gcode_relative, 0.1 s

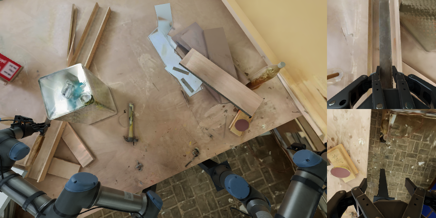R 42 -667 253, 0 -1 -100, -99 -13 0, 88. L 819 670 132, 26 -21 -94, -61 -79 0, 32. Camera 439 -38 1083, 17 -7 -98, -40 -92 0

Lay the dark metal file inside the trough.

T1 G91 G1 X0.0 Y0.0 Z0.0 A0.0 B0.0 C0.0 S87.6
T2 G91 G1 X-0.8 Y-0.9 Z-14.2 A-0.1 B0.1 C0.0 S8.7
